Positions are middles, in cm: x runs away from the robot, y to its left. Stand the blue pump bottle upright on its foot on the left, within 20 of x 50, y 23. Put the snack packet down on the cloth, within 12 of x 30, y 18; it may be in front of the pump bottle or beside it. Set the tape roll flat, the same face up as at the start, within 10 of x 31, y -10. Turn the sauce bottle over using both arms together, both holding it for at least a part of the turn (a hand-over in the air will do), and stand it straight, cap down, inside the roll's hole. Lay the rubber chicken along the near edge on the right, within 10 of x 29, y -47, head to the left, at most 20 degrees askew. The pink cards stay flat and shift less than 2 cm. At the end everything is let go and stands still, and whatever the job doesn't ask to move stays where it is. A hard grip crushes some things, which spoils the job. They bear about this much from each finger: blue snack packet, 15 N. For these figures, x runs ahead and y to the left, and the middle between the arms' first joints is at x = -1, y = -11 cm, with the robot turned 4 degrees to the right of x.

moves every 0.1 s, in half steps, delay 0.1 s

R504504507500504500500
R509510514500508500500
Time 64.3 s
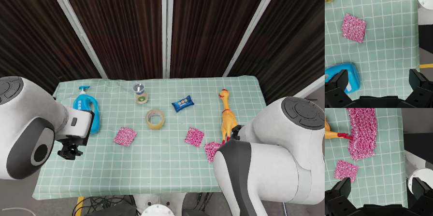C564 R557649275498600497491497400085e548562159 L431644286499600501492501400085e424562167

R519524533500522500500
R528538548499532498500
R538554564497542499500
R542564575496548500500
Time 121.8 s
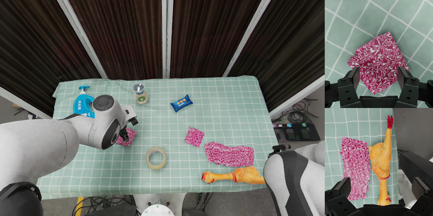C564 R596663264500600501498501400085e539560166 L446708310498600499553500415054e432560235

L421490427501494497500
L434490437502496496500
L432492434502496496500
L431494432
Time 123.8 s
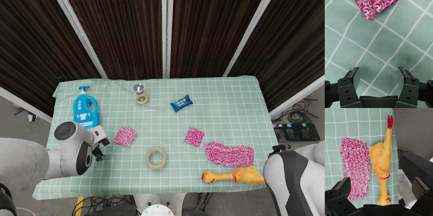C564 R596663264500600501498501400085e539560166 L419716291500600500557500418054e425559233

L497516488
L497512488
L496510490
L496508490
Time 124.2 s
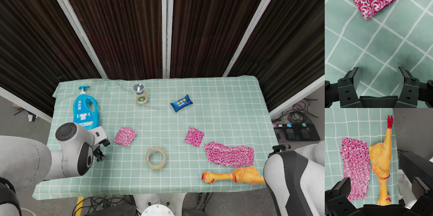C564 R596663264500600501498501400085e539560166 L419717291500600500557500418054e425559234

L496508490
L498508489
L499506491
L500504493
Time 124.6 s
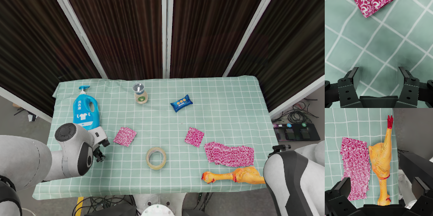C564 R596663264500600501498501400085e539560166 L418718290500600499557500418054e425560235

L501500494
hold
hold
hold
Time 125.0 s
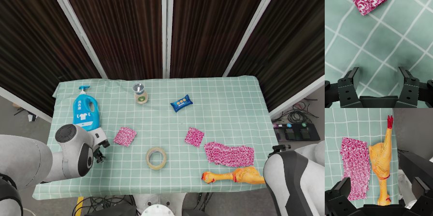C564 R596663264500600501498501400085e539560166 L418719289500600499557499418054e425560235

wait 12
L501486502500500500518
L502476503500500500518
L519460512500500500517
L536446515498500501505
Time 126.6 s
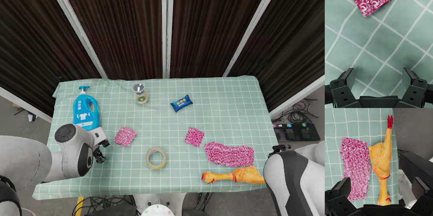C564 R596663264500600501498501400085e539560166 L419717291500600500557500418071e425559233

L558446528
L571452538498500501500
L576460546
L581474550
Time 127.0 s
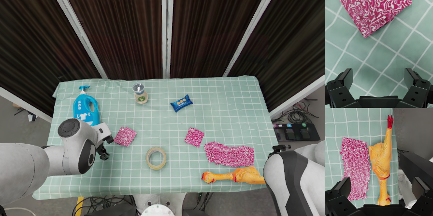C564 R596663264500600501498501400085e539560166 L428710295501600502555501417072e427557227

L582482552495500503500
L584488554495500503500
L563494543493498504500
L561500544493498504500
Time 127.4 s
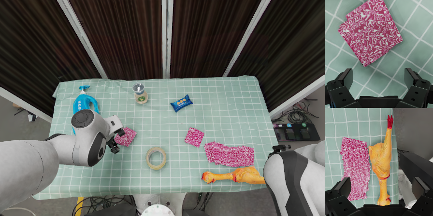C564 R596663264500600501498501400085e539560166 L440705302502600503554501416072e429557226

L561506549493498504500
L571510557493498504500
L560516550492498505500
L565520551492498505500
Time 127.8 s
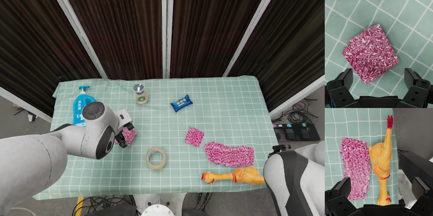C564 R596663264500600501498501400085e539560166 L450702307502600503553501415072e431557227

L567520554493498507500
L575520559494498506500
L561520552494498506500
L564520552494498506500
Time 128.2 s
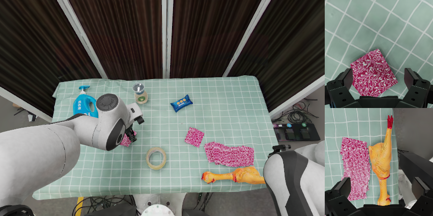C564 R596663264500600501498501400085e539560166 L460701313503600502552501415072e434559232

L566522556493498507500
L573520560493498507500
L566522556494498506500
L568524559494498506500
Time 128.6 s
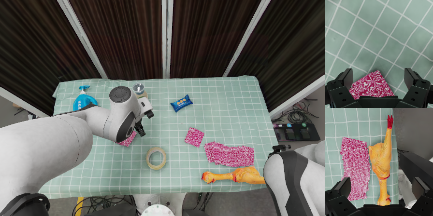C564 R596663264500600501498501400085e539560166 L470700320503600502551500414072e437562237

L569526561495498508500
L574526565494498509500
L564526557495498508500
L568526559495498508500
